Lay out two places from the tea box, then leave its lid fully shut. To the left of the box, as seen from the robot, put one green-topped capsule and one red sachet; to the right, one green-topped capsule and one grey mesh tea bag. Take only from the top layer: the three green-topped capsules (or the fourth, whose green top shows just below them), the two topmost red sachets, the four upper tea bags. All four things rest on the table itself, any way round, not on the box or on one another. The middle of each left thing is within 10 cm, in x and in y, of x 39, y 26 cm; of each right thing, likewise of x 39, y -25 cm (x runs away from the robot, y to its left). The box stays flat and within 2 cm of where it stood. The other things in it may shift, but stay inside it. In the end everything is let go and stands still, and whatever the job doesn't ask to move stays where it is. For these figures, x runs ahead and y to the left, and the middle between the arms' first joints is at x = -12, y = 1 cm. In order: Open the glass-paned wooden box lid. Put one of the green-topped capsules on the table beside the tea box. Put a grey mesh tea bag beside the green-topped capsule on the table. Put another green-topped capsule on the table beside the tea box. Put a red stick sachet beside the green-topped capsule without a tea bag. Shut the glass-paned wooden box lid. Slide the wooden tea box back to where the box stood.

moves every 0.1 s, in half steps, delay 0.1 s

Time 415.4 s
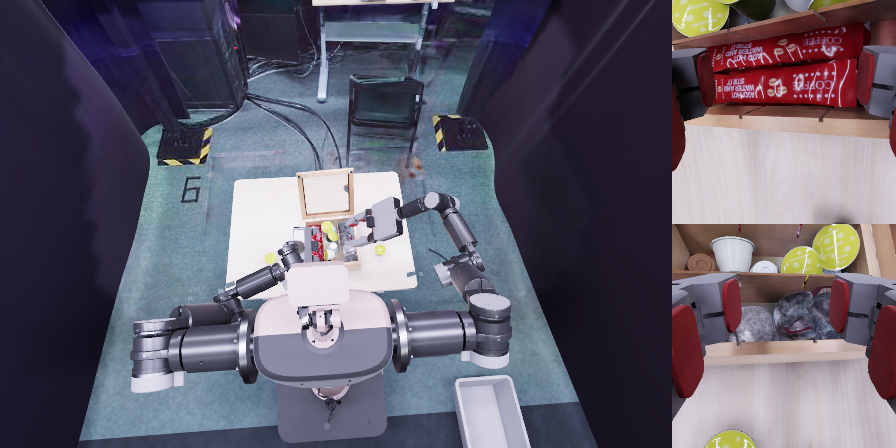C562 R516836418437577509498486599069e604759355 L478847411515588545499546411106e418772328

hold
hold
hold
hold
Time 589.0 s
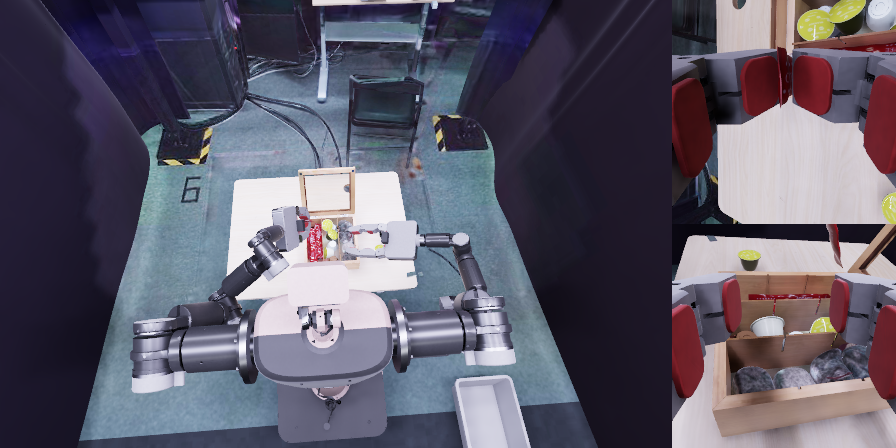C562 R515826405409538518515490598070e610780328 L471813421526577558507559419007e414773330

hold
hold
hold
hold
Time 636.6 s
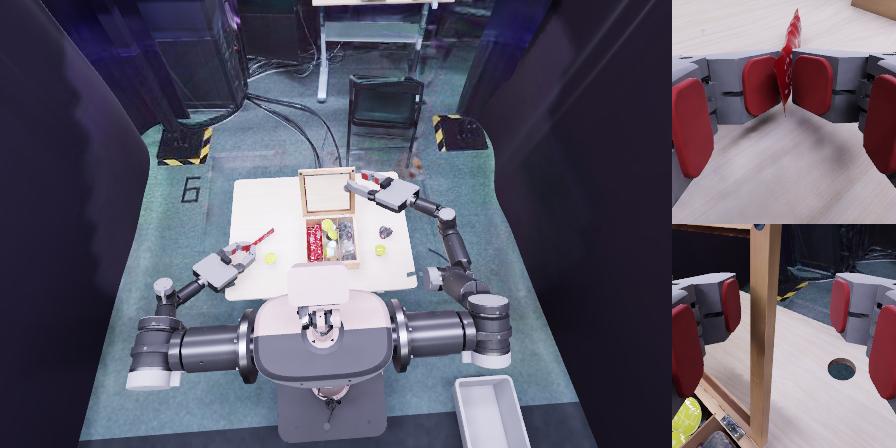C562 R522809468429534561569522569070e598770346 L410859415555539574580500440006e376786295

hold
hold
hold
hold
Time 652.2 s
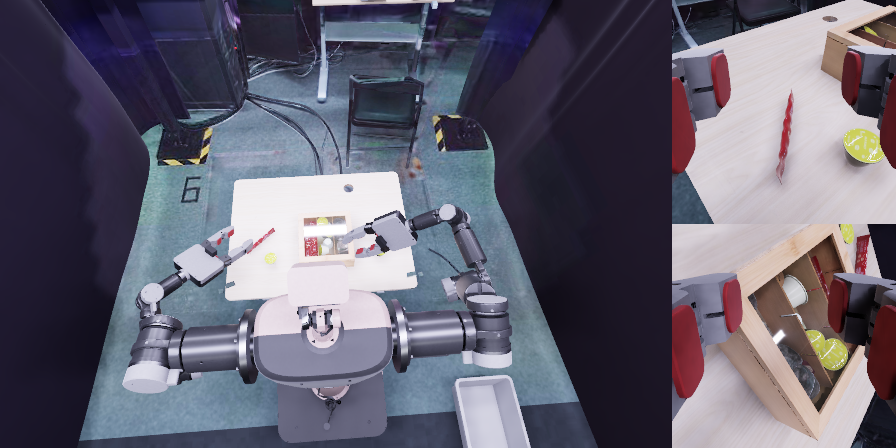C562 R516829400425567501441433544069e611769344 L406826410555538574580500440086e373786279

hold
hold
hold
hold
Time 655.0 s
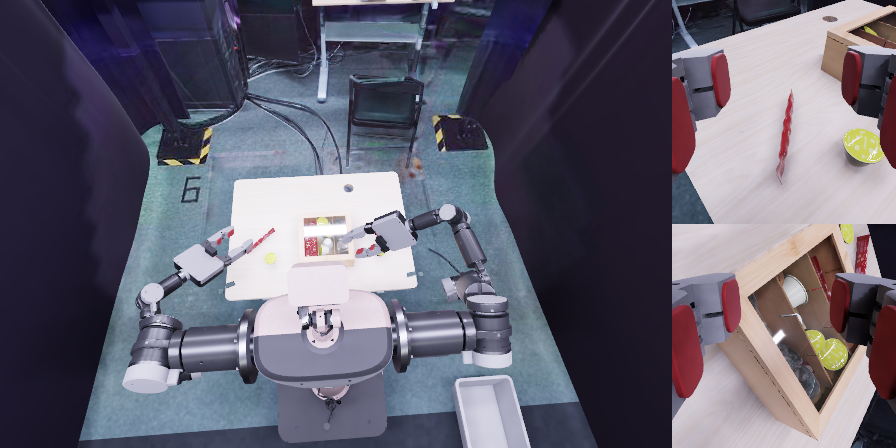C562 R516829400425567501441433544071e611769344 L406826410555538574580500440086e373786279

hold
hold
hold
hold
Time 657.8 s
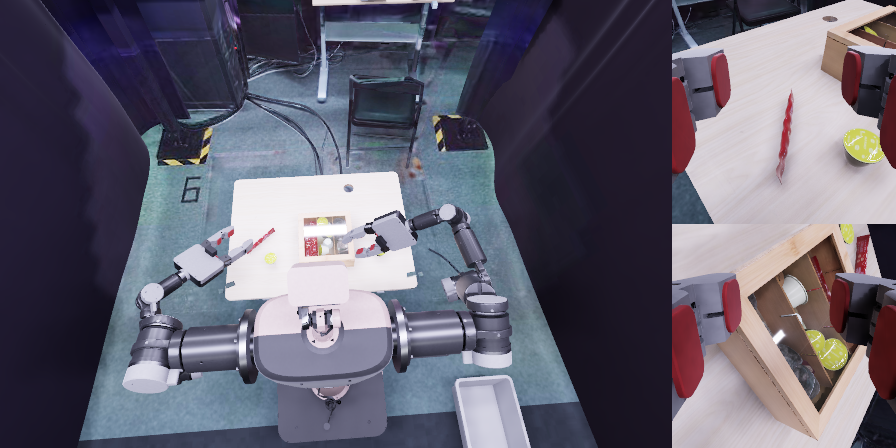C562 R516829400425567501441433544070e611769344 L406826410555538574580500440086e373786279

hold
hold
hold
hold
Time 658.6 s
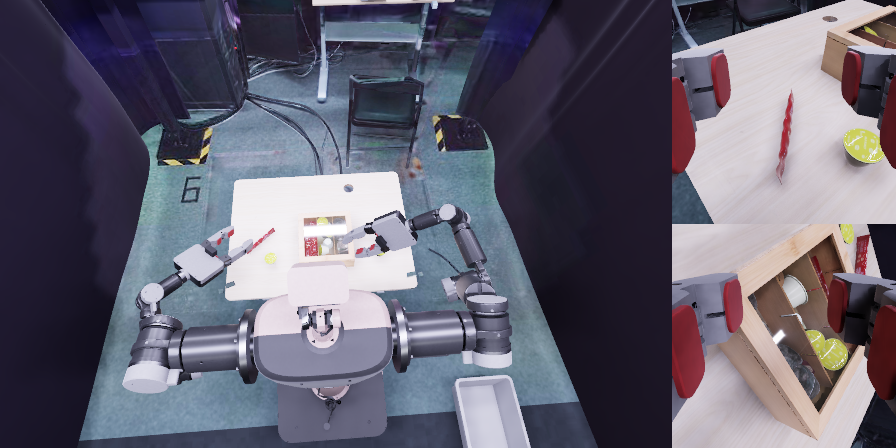C562 R516829400425567501441433544070e611769344 L406826410555538574580500440086e373786279

hold
hold
hold
hold
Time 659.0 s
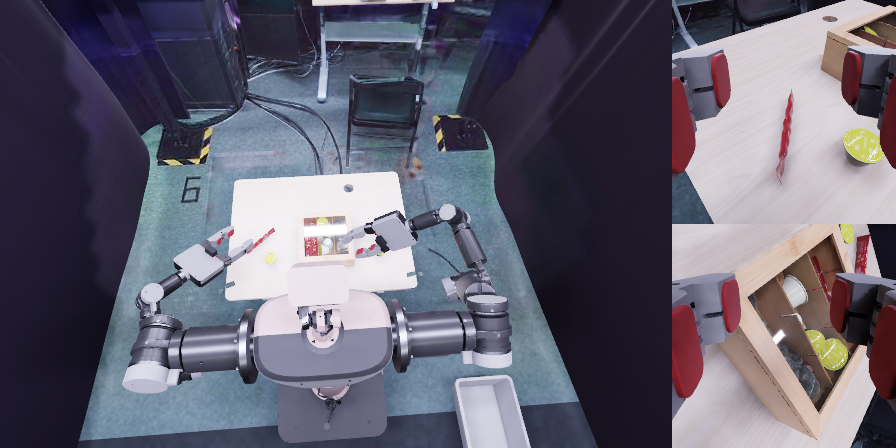C562 R516829400425567501441433544072e611769344 L406826410555538574580500440086e373786279

hold
hold
hold
hold
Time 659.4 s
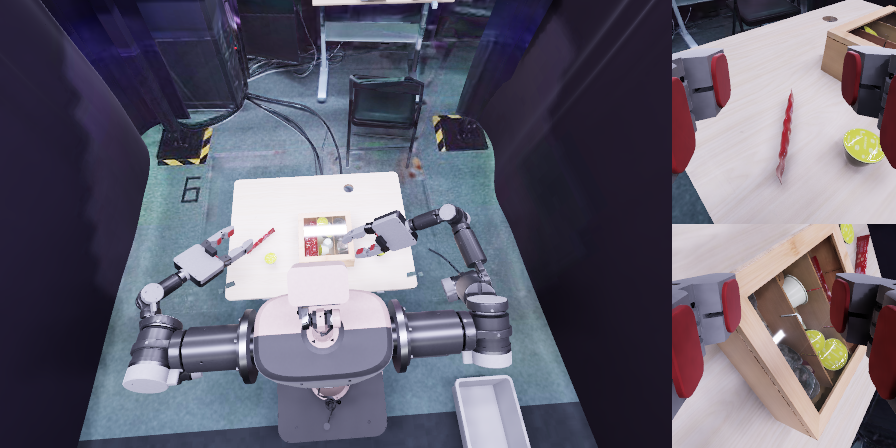C562 R516829400425567501441433544071e611769344 L406826410555538574580500440086e373786279

hold
hold
hold
hold
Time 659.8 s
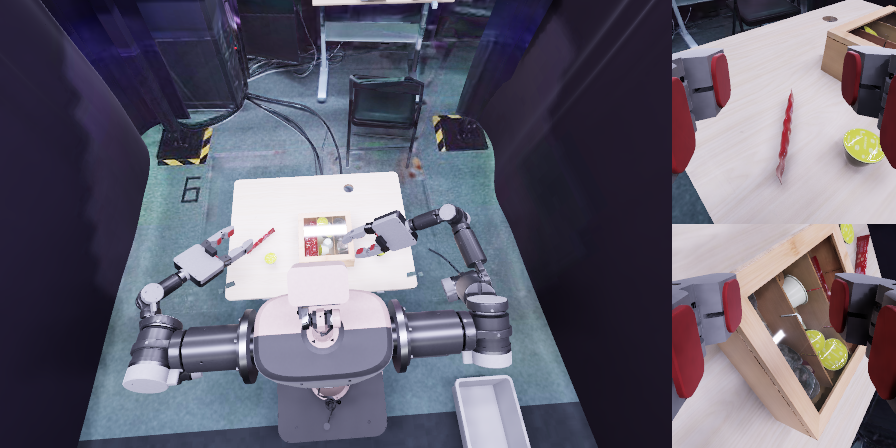C562 R516829400425567501441433544069e611769344 L406826410555538574580500440086e373786279

hold
hold
hold
hold
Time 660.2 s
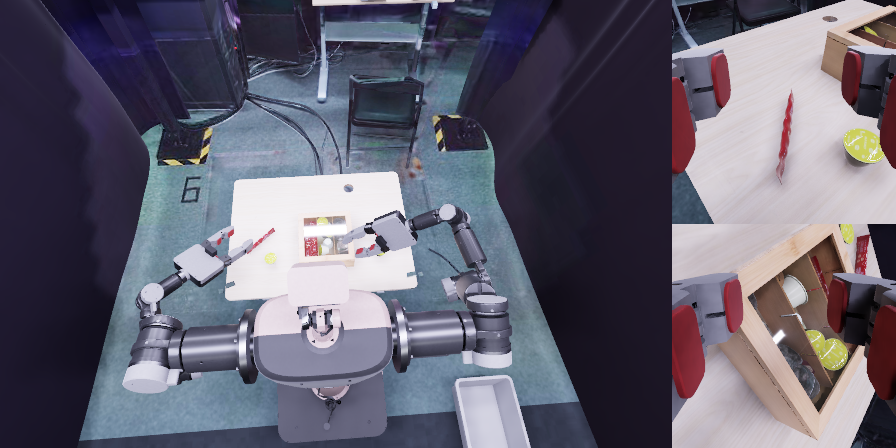C562 R516829400425567501441433544071e611769344 L406826410555538574580500440086e373786279

hold
hold
hold
hold
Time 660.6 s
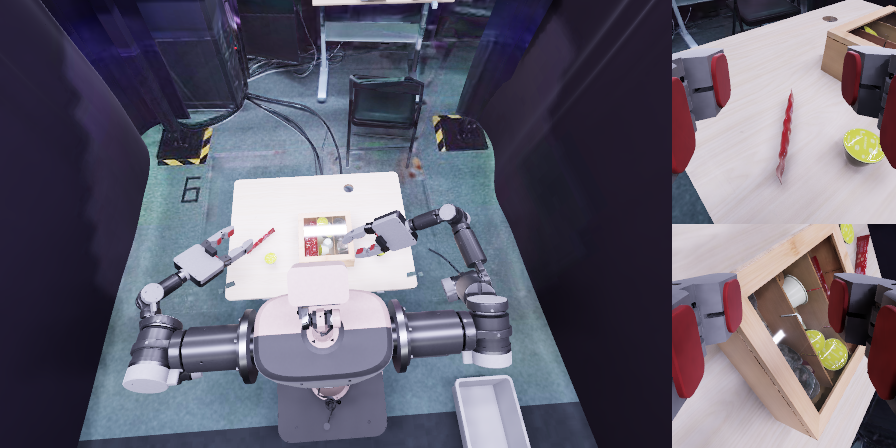C562 R516829400425567501441433544071e611769344 L406826410555538574580500440086e373786279

hold
hold
hold
hold
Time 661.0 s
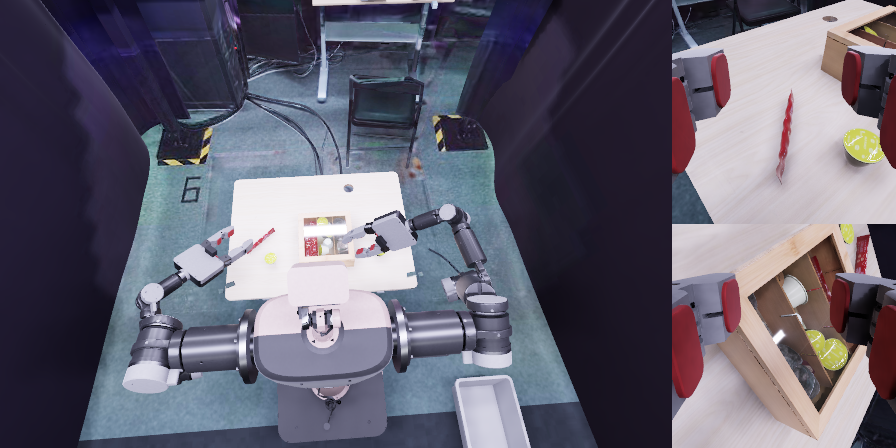C562 R516829400425567501441433544071e611769344 L406826410555538574580500440086e373786279

hold
hold
hold
hold
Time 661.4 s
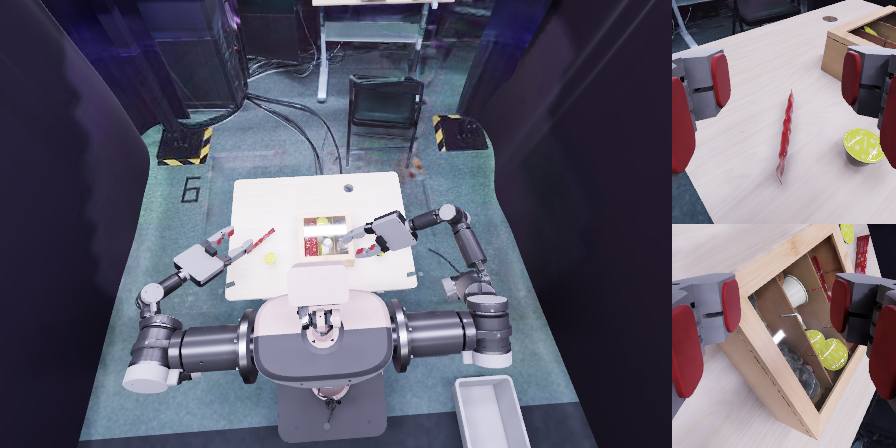C562 R516829400425567501441433544071e611769344 L406826410555538574580500440086e373786279

hold
hold
hold
hold
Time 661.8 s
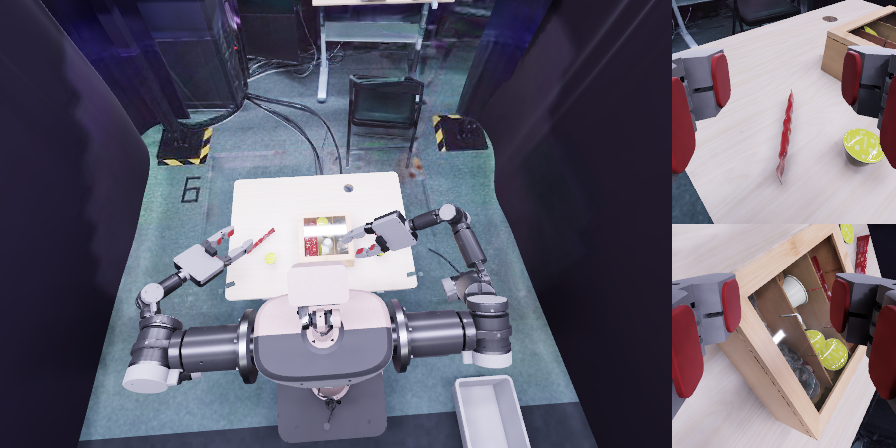C562 R516829400425567501441433544070e611769344 L406826410555538574580500440086e373786279

hold
hold
hold
hold
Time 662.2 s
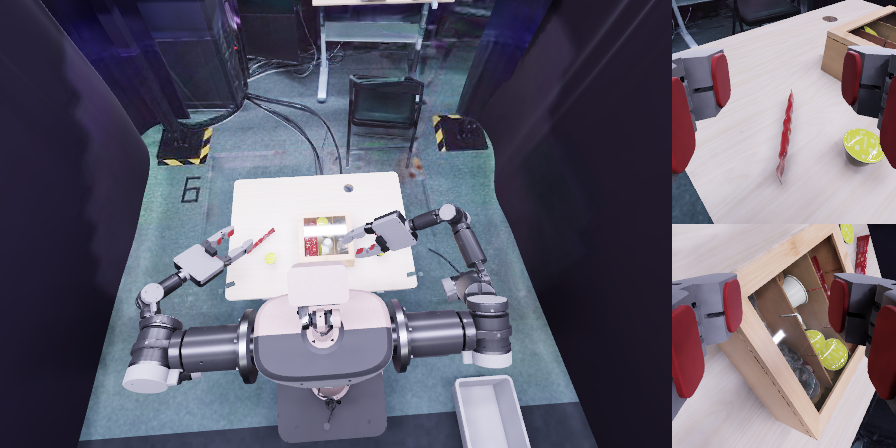C562 R516829400425567501441433544069e611769344 L406826410555538574580500440086e373786279

hold
hold
hold
hold
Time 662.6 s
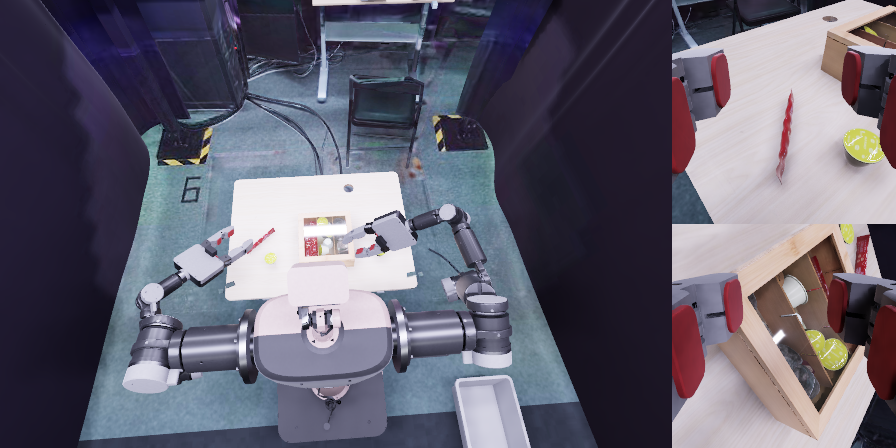C562 R516829400425567501441433544070e611769344 L406826410555538574580500440086e373786279

hold
hold
hold
hold
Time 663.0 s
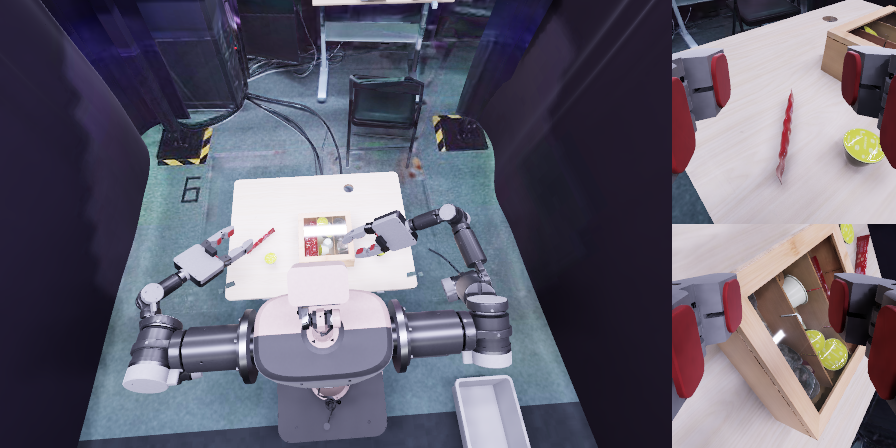C562 R516829400425567501441433544072e611769344 L406826410555538574580500440086e373786279

hold
hold
hold
hold
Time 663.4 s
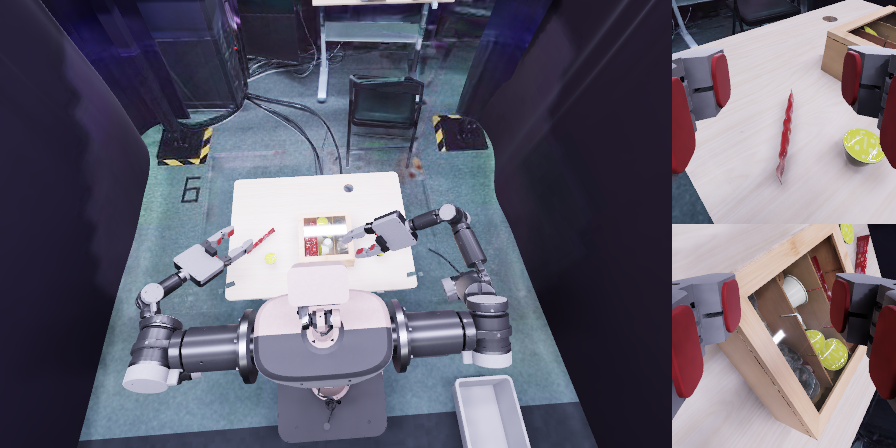C562 R516829400425567501441433544071e611769344 L406826410555538574580500440086e373786279

hold
hold
hold
hold
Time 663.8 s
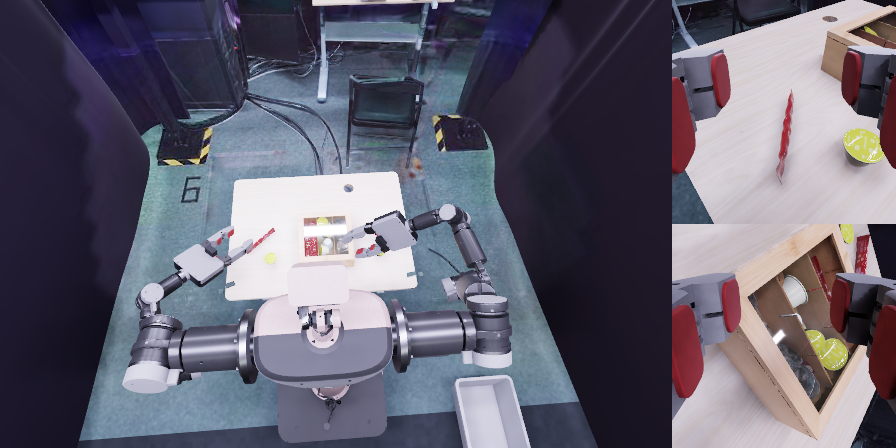C562 R516829400425567501441433544069e611769344 L406826410555538574580500440086e373786279

hold
hold
hold
hold
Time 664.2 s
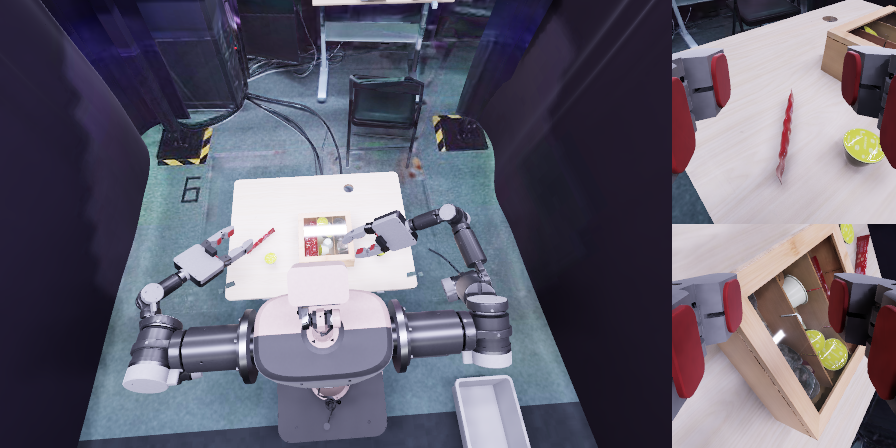C562 R516829400425567501441433544069e611769344 L406826410555538574580500440086e373786279

hold
hold
hold
hold
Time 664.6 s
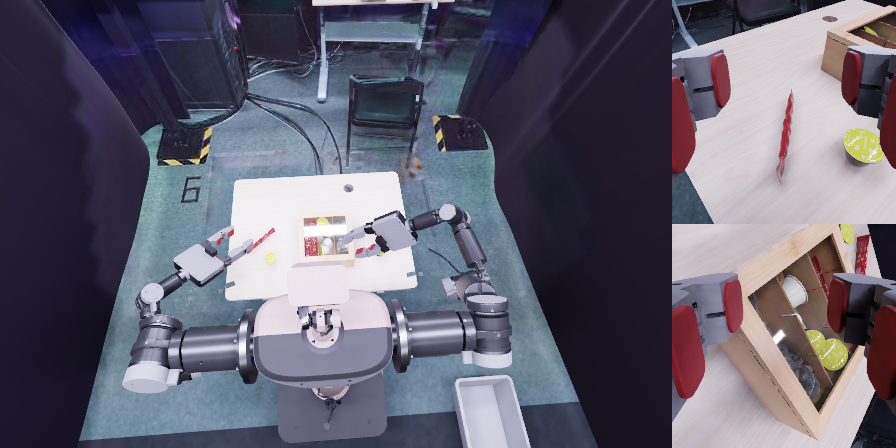C562 R516829400425567501441433544070e611769344 L406826410555538574580500440086e373786279

hold
hold
hold
hold
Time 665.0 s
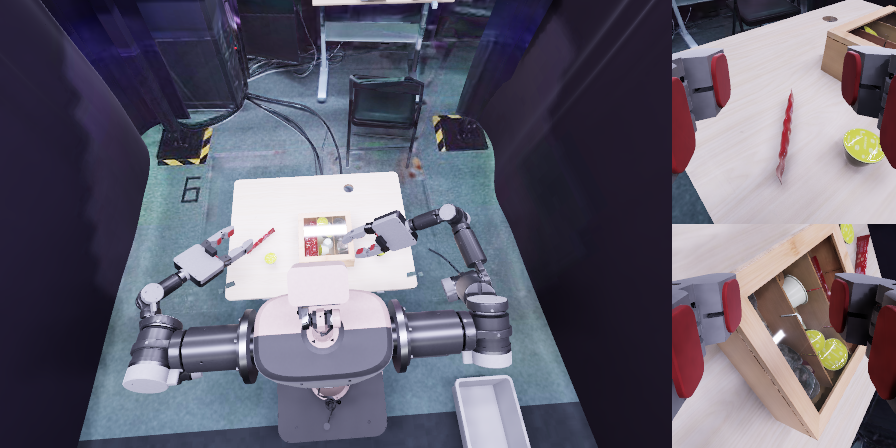C562 R516829400425567501441433544071e611769344 L406826410555538574580500440086e373786279

hold
hold
hold
hold
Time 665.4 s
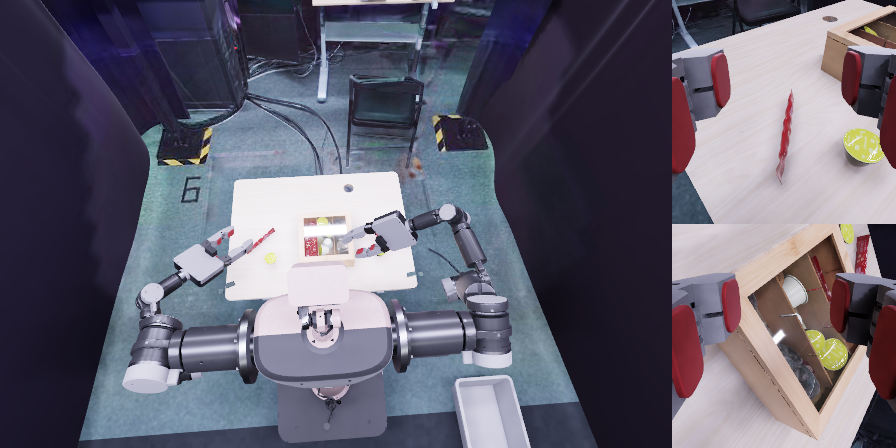C562 R516829400425567501441433544071e611769344 L406826410555538574580500440086e373786279

hold
hold
hold
hold
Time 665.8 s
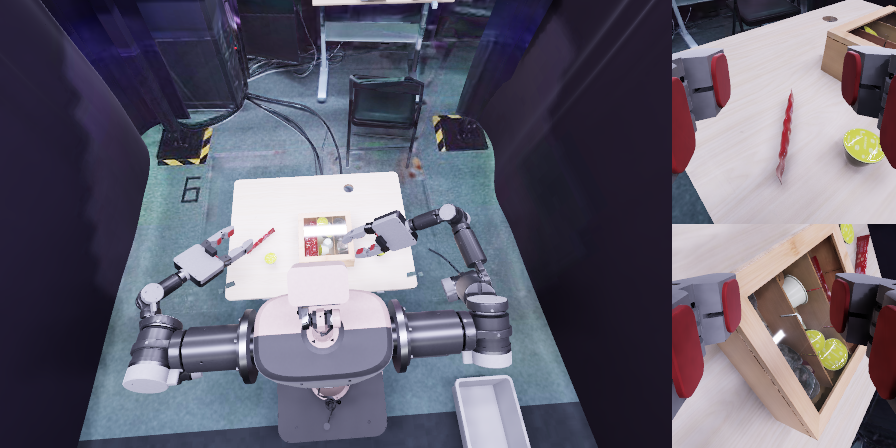C562 R516829400425567501441433544070e611769344 L406826410555538574580500440086e373786279

hold
hold
hold
hold
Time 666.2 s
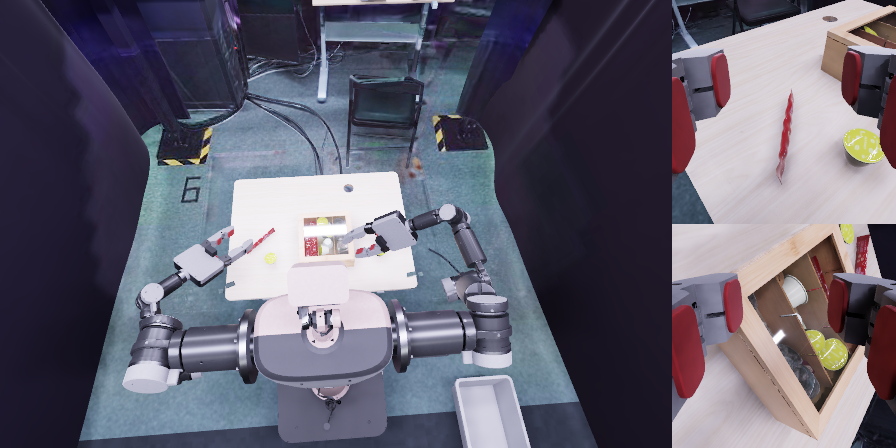C562 R516829400425567501441433544069e611769344 L406826410555538574580500440086e373786279

hold
hold
hold
hold
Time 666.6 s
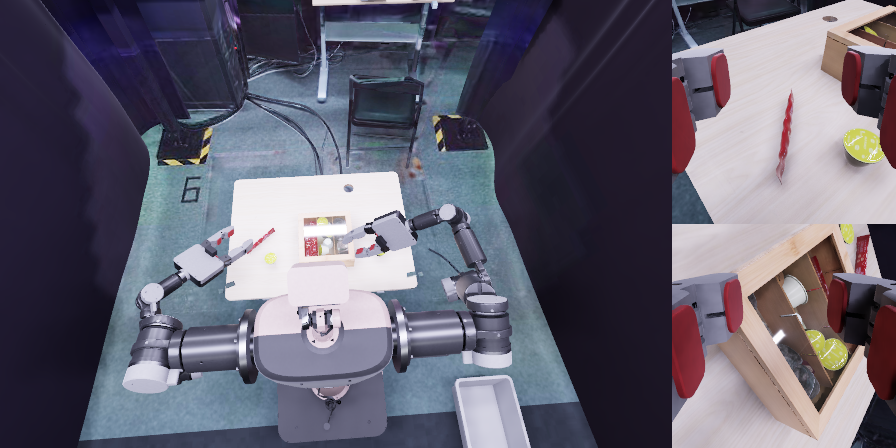C562 R516829400425567501441433544070e611769344 L406826410555538574580500440086e373786279

hold
hold
hold
hold
